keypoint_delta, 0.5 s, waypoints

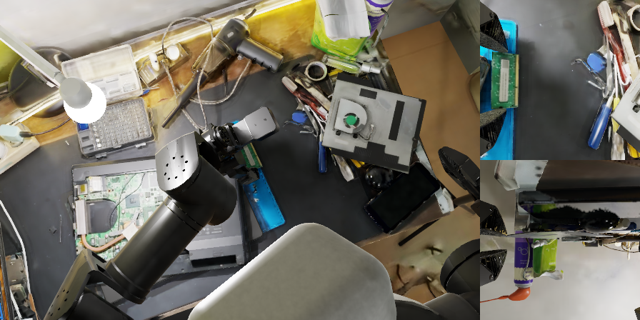R 422 1110 240, -65 2 76, -2 -100 1, 16. L 16 1135 242, 35 92 17, 41 1 -91, 68. Camera 1155, 0 98 20, 100 0 0

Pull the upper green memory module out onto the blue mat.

R500500500500505500500496500 L501507500498499505502500494
